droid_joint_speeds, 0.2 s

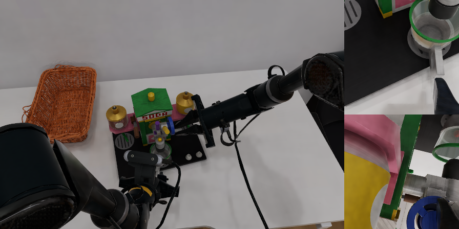R joints 8 134 -71 83 58 10, 376 -67 133, 4 86 -52, -94 -15 -32, 11. L joints -61 131 -46 -53 -42 8, 278 12 71, 67 -20 -71, -28 -96 0, 21. Camera 8 -5 695, 60 -7 -80, -11 -99 0

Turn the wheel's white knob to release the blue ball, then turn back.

[0.00, -0.06, 0.07, 0.03, 0.00, -0.03, 0.95, 0.00, 0.00, 0.00, 0.00, 0.00, 0.00, 0.78]
